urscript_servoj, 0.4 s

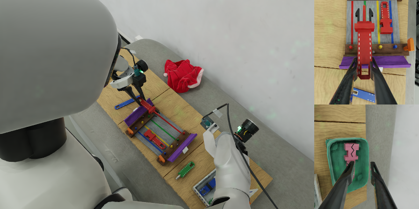R joints -52 -42 62 19 13 35 28, 375 -178 115, 51 21 -83, 86 -13 50, 24. L joints -85 38 -127 19 -57 -35 -13, 295 109 122, 1 -66 -75, -100 -1 0, 17. Camera 22 -224 755, 40 38 -84, 69 -73 0
servoj([-0.9109, -0.7400, 1.0876, 0.3385, 0.2231, 0.6029, 0.4846]) # right
rq_move(112) # right
servoj([-1.4832, 0.6718, -2.2201, 0.3312, -0.9957, -0.6156, -0.2218]) # left
rq_move(150) # left

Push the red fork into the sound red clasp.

servoj([-0.9507, -0.7250, 1.1817, 0.2994, 0.3188, 0.5845, 0.4383]) # right
rq_move(255) # left
